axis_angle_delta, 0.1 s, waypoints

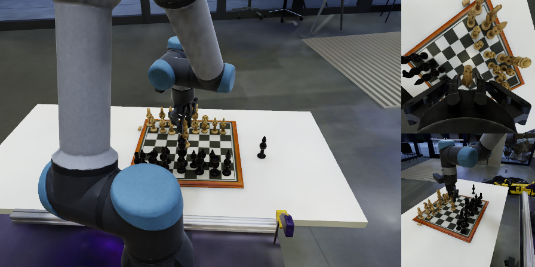R 499 -23 100, 0 0 -100, 84 -54 0, 38. Camera -351 -99 685, 81 2 -59, 2 -100 -1

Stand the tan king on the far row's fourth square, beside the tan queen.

position: 0.0 0.0 0.4; rotation: -0.46 -0.89 -0.04 0.2; gripper: 0.0
